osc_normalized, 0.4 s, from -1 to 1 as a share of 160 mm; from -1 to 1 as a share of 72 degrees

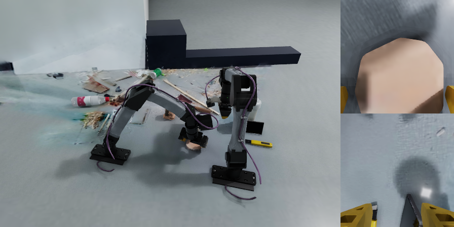R 308 -233 122, -12 1 -99, 98 16 -12, 44. L 158 -99 24, 34 -7 -94, -21 -98 0, 93. Camera -698 -183 850, 78 19 -60, 24 -97 -1

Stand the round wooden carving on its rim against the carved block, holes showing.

[0.000, 0.000, 0.000, 0.000, 0.000, 0.000, 0.03, 0.000, -0.002, -0.011, 0.002, 0.001, 0.000, -0.99]
